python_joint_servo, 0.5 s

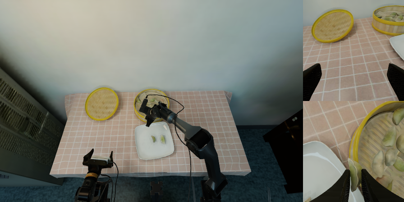R joints 38 120 -96 3 45 -33, 399 30 107, 31 30 -90, 91 -38 18, 16. L joints -5 -1 1 1 25 3, 171 283 139, 92 -5 -38, -10 -99 -11, 99. Camera -90 0 1005, 57 1 -82, -2 -100 -2
right.servo_j([0.661, 2.101, -1.684, 0.057, 0.782, -0.573])
right.gripper.move(0.016)
left.servo_j([-0.093, -0.021, 0.017, 0.015, 0.444, 0.056])
left.gripper.move(0.099)

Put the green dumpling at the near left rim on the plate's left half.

right.servo_j([0.874, 1.970, -1.484, -0.359, 0.746, 0.309])
right.gripper.move(0.012)
